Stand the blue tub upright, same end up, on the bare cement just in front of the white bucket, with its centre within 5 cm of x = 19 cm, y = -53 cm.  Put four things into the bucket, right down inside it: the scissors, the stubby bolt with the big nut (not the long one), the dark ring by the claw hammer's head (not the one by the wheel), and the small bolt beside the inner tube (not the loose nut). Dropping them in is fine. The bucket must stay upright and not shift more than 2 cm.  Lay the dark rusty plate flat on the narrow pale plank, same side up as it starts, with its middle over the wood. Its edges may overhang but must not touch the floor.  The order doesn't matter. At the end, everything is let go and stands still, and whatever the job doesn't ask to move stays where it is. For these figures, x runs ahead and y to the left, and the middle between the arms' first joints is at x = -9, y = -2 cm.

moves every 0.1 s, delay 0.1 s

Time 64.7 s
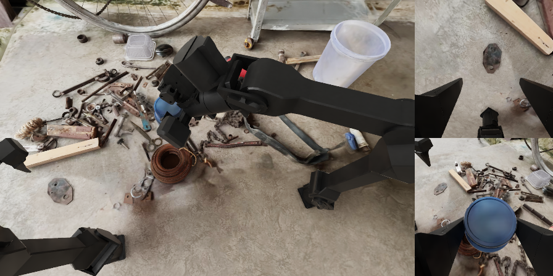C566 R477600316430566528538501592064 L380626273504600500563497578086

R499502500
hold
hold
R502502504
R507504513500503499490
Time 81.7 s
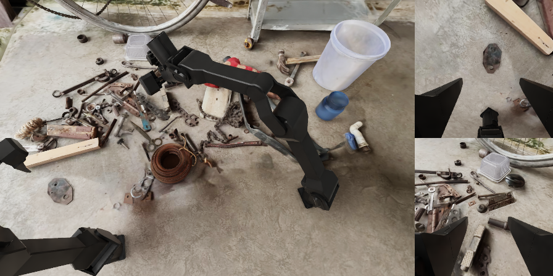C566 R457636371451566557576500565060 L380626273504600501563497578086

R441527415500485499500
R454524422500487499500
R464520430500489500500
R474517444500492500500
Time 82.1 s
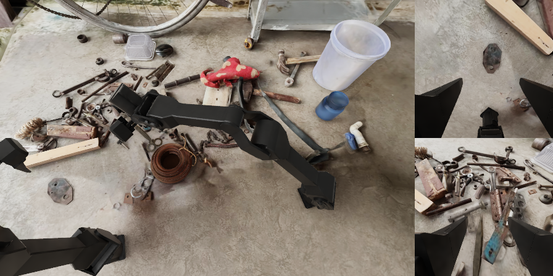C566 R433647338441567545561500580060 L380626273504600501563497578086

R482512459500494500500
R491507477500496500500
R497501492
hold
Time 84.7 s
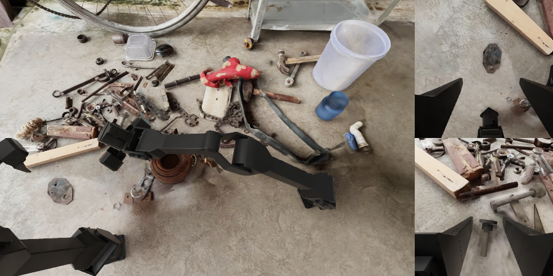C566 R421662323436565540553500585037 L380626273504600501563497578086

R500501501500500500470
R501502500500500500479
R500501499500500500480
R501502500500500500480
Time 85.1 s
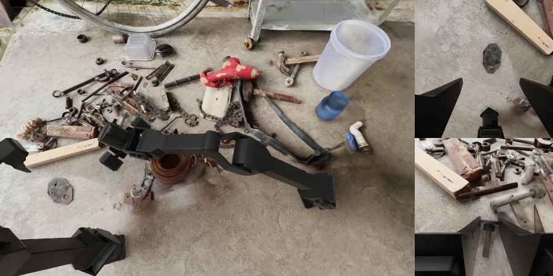C566 R421662323436565541553500585021 L380626273504600501563497578086

R501497500
R501494500
R503488497
R506482497
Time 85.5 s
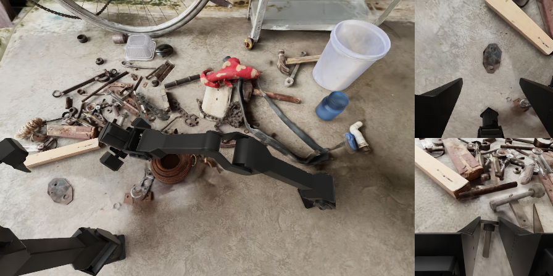C566 R422662323436565541553499585021 L380626273504600501563497578086

R505483496
R503486497
R502494498
R501497499
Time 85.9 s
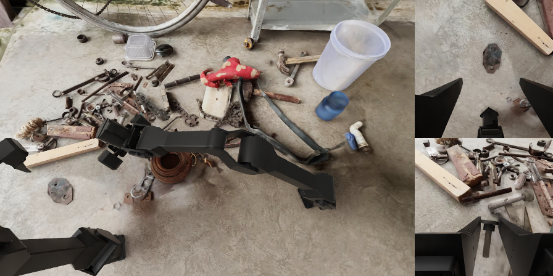C566 R423656322436565541553499585021 L380626273504600501563497578086

hold
hold
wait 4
R509490504
R518479507500502500490
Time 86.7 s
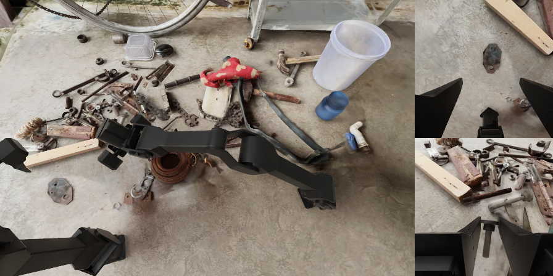C566 R424655322436565541553499585021 L380626273504600501563497578086

R533472513500504499490
R542469517500505500490
R547469519500506499490
R547469518500506500490
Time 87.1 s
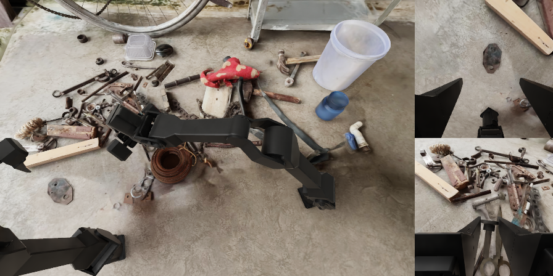C566 R437644327438565544558499582021 L380626273504600501563497578086

R547467517500506500490
R547470517500506499490
R546469518500506500490
R547468518500505500490
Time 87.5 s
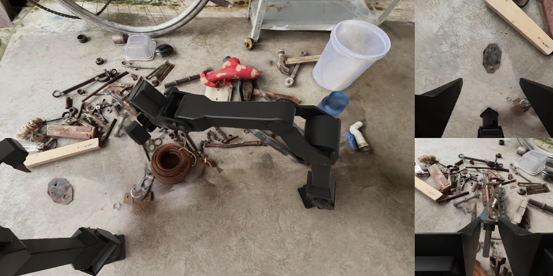C566 R456630334442565549564499577021 L380626273504600501563497578086

R547469518499505500490
R547468517499505499490
R547469517500506499490
R547468518500506500490
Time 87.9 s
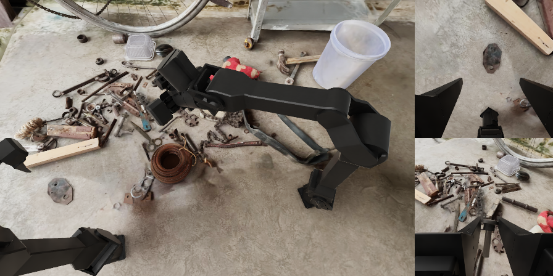C566 R475617341446566553570500571021 L380626273504600501563497578086

R542472516500505500490
R536476514500504500490
R519486507
R506495502
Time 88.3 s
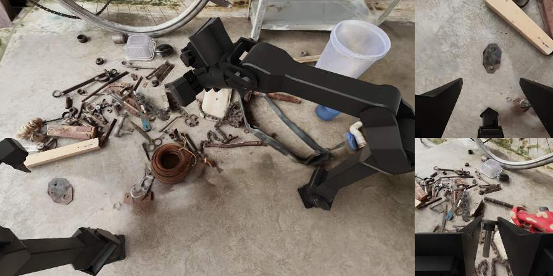C566 R491606347450566557575500566021 L380626273504600501563497578086

hold
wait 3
R502500504500501500490
R508500513500504500490
R518499527499507500490
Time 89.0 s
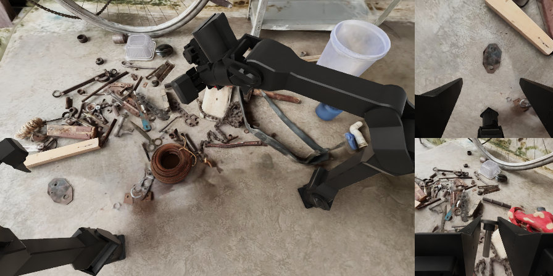C566 R492605348451565557576500565021 L380626273504600501563497578086

R528499539499510499490
R539498550499513499490
R550498557500515499490
R562498562500517500490
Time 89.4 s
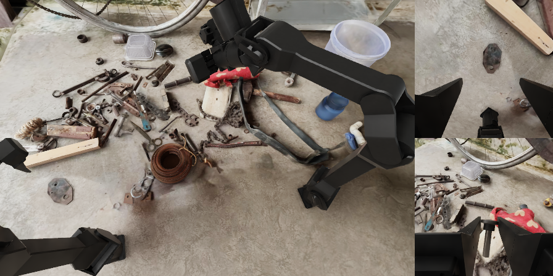C566 R505605365460566563585500553021 L380626273504600501563497578086

R574497563499519500490
R584497560499520500490
R594497555499521500490
R602498549499522500490
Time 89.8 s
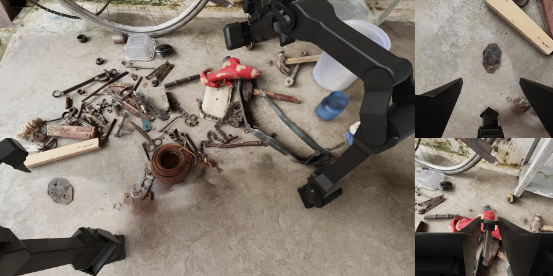C566 R537603389479567571596500528021 L380626273504600501563497578086

R607497539499522500490
R611498529499522500490
R610499519499521500490
R607498510500520500490
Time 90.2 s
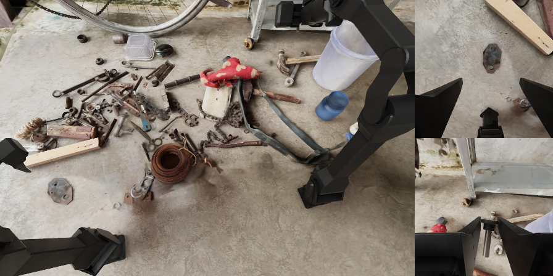C566 R581603403502568573600501497021 L380626273504600501563497578086

R599499501500518500490
R589499494500516500490
R577499490500514500490
R562500488500511500490
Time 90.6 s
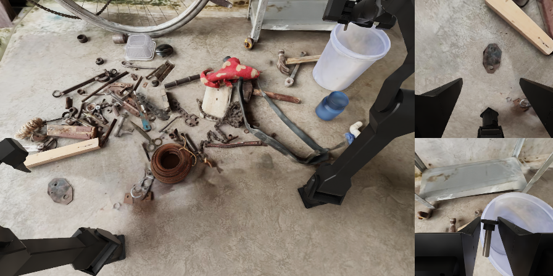C566 R620602402520568571596501473021 L380626273504600501563497578086

R545500489500508500490
R525500493499505500490
R510500498
hold
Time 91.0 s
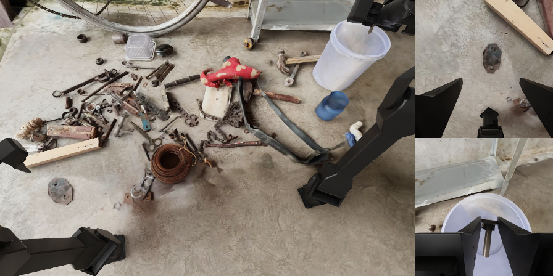C566 R636602398527568568593501463021 L380626273504600501563497578086

hold
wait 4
R500497500500499500535
R499493500500499500535
R500493500501500500532
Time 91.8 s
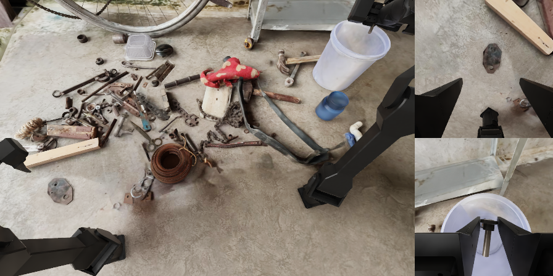C566 R636602398526569568593500463034 L380626273504600501563497578086

R500498500500500500511
hold
hold
hold
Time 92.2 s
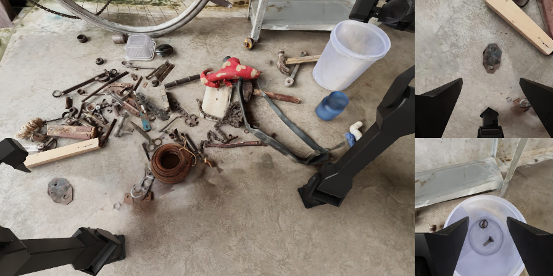C566 R636600398526568568593500464056 L380626273504600501563497578086

L499503501
L498516504
L498532507500501500500
L499546508499502500500
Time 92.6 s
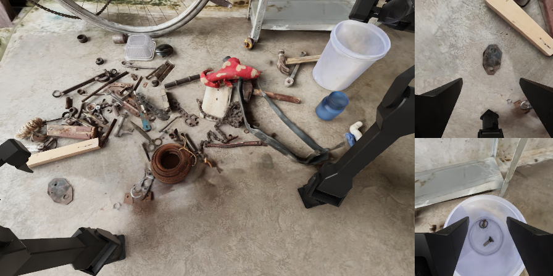C566 R636600398526569568593500464056 L379630273504600501563497577086

L502552507499502500500
L505553505499503499500
L507547502
L508538500500502500500
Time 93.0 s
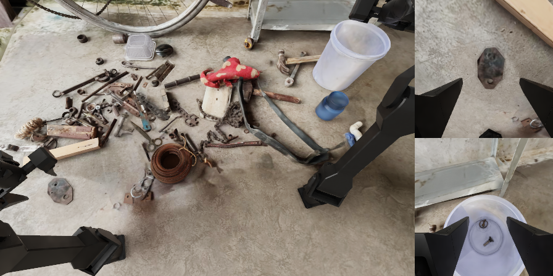C566 R636600398526569568593500464056 L381650276504600500566497575086

L506524499
L503511499
L500503500
hold
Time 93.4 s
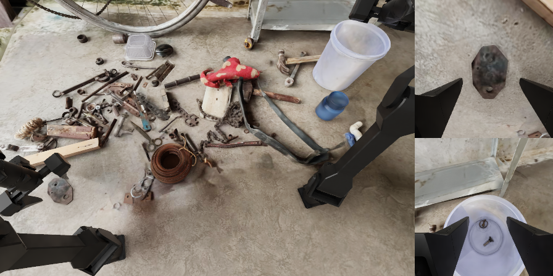C566 R636600398526569568593500464056 L383658276504600500567497574086

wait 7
L500501500500500500495
L500503500500500500495
L500505499
L500505499
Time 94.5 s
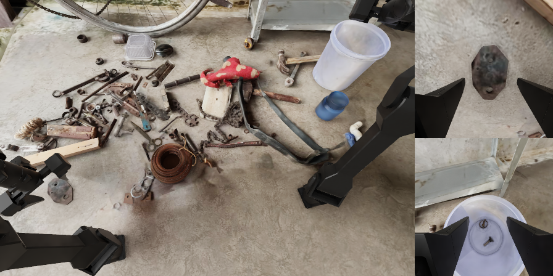C566 R636600398526568568593500464056 L383659276504600500567497574080

L500505500
L500505500
L500505499
L500504499
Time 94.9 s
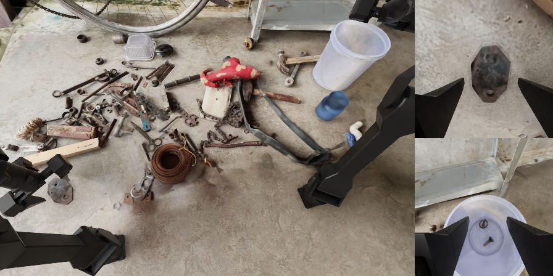C566 R636600398526568568593500464056 L383660276504600500567497574081

L500504500
L501505500
L501505499
L500505500
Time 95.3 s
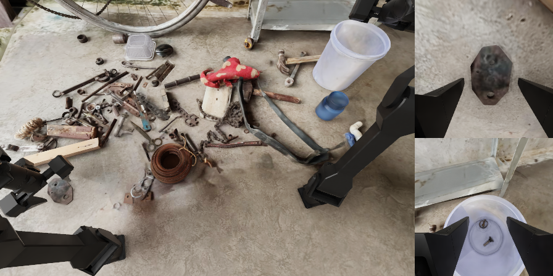C566 R636600398526569568593500464056 L383662275504600500567497574081

L500505500
L500505500
L501505500
L500505500
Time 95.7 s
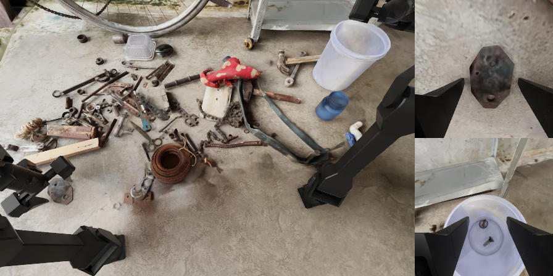C566 R636600398526569568593500464056 L383664276504600500567497574081

L500505500
L500500500
L500500500
L500499501
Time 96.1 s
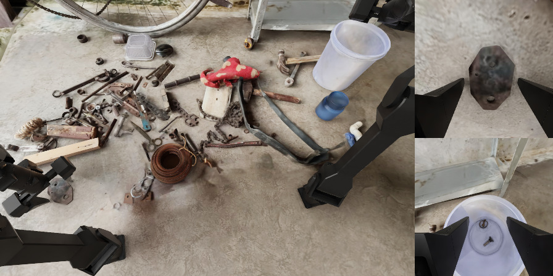C566 R636600398526569568593500464056 L383664276504600500567497574081

hold
L500500500
hold
L500501500500500500460
L500501499500500500460
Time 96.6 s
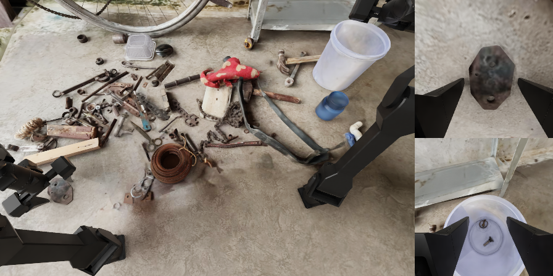C566 R636600398526569568593500464056 L383664276504600500567497574073

L499500500500500501460
L500501500500500500460
L501501499500500500460
L500500500500500500460
